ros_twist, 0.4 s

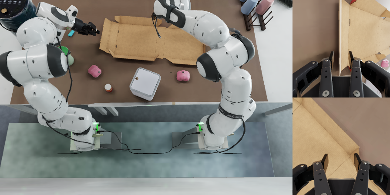R 673 -61 125, 22 32 -92, 65 -75 -10, 54. L 573 333 96, 10 -64 -76, -7 -76 64, 36. Camera -156 16 1131, 27 0 -96, -1 -100 0

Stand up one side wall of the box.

right_twist: {linear: {x: 0.029, y: 0.052, z: -0.011}, angular: {x: -0.06, y: -0.05, z: 0.68}}
right_gripper: {position: 0.061}
left_twist: {linear: {x: 0.003, y: -0.006, z: -0.007}, angular: {x: 0.01, y: 0.00, z: 0.00}}
left_gripper: {position: 0.036}
